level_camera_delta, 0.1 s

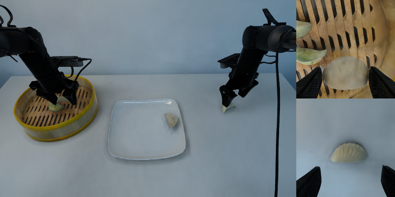R 281 455 463, 1 100 0, 85 -1 52, 75. L -278 425 435, 6 99 11, 99 -5 -11, 58. Camera 513, -1 70 72, 100 2 0

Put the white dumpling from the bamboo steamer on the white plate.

R500500500500500500501 L534483506517501491495
